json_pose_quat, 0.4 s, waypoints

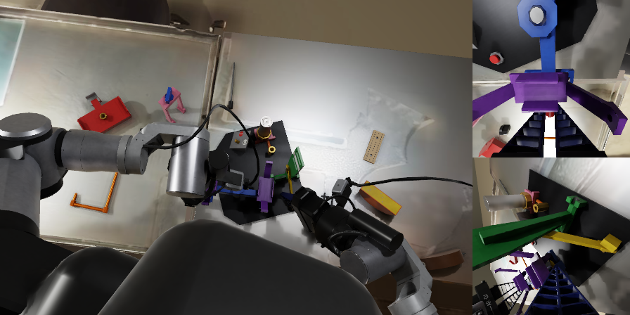R 299 -68 103, 37 61 -70, -36 -60 -71, 0. L 245 145 93, -1 1 -100, -97 -23 0, 14. Camera 140 -1 973, 23 9 -97, 35 -94 0
{"right": {"position": [0.299, -0.068, 0.103], "rotation": [0.374, -0.888, 0.246, -0.103], "gripper": 0.000}, "left": {"position": [0.245, 0.145, 0.093], "rotation": [0.004, -0.786, 0.618, 0.007], "gripper": 0.014}}

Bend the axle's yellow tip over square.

{"right": {"position": [0.297, -0.070, 0.101], "rotation": [0.370, -0.890, 0.246, -0.102], "gripper": 0.040}, "left": {"position": [0.246, 0.144, 0.093], "rotation": [0.003, -0.786, 0.619, 0.001], "gripper": 0.027}}
